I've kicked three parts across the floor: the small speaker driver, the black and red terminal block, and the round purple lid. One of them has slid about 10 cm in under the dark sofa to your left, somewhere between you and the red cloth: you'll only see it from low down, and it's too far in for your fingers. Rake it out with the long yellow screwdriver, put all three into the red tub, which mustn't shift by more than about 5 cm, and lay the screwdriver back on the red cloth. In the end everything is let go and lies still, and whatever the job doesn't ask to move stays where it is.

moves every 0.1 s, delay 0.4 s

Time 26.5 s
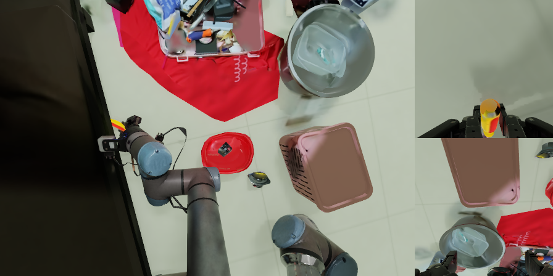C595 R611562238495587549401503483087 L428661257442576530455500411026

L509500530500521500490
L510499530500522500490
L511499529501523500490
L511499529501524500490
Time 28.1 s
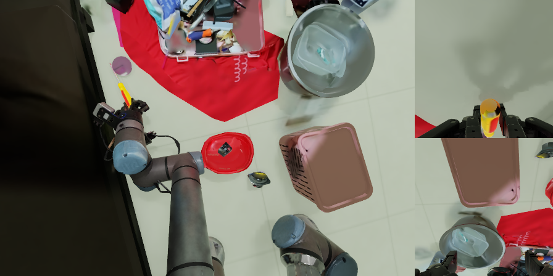C595 R611562238495587549401503483087 L435661280471576558411500455026

L503496493500499500490
L507491486500497500490
L518478479502498501490
L529466475503500501490
L548454484506510502490
L563445495508519503490
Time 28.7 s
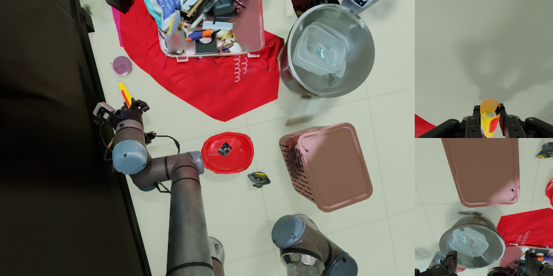C595 R611562238495587549401503483087 L435661280471576558411500455026

L570452506508530503490
L573461513507539502490
L570475517505544501490
L566486519503548501490
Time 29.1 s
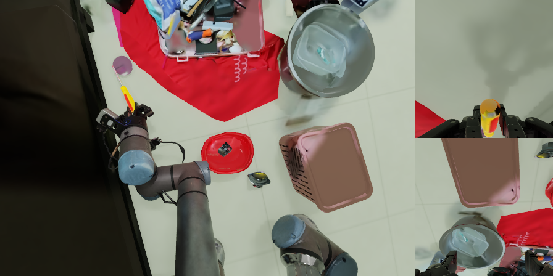C595 R611562238495587549401503483087 L442654275471575560410500457026

L563493520502549500490
L560497521502550500490
L558500521501550500490
L558501520501550500490
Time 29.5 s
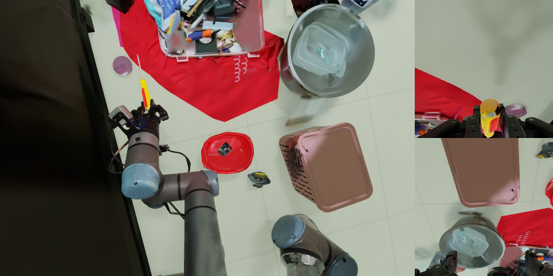C595 R611562238495587549401503483087 L459644278489571570401500485026

L557501520501550500490
L557501520501550499490
L556501519501550499490
L556501519501549499490
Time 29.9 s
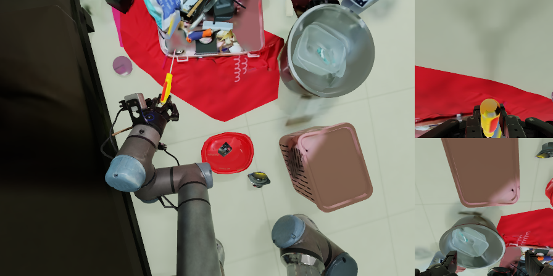C595 R611562238495587549401503483087 L474644283519570569403500526026

L556501519500549499490
L556501519500549499490
L557502519500550499490
L556504518500549499490
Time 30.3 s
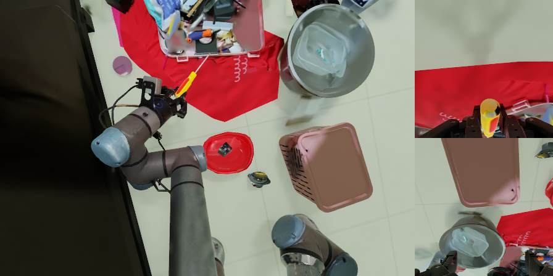C595 R611562238495587549401503483087 L487644288545570555423500564026

L547518515500542499490
L539532512500534499490
L526539508500523499490
L516542505500514500490
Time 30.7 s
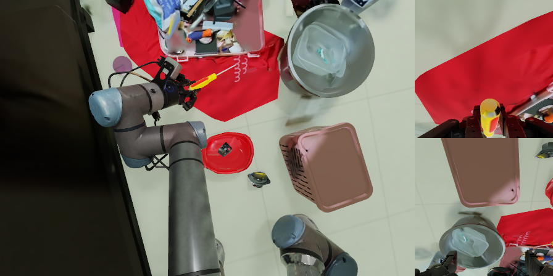C595 R611562238495587549401503483087 L501645293564570532455500589026

L509537502500507500490
L505531501500503500490
L503521500
L502513500
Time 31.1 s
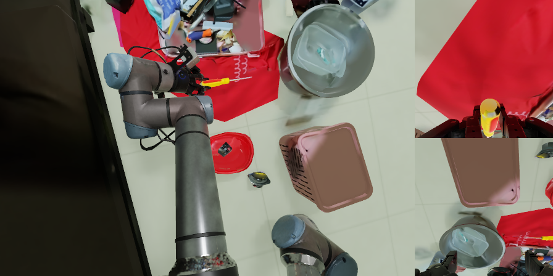C595 R611562238495587549401503483087 L510651296571570512484500599026

L502507500
L501504499
L501502499
L501502499
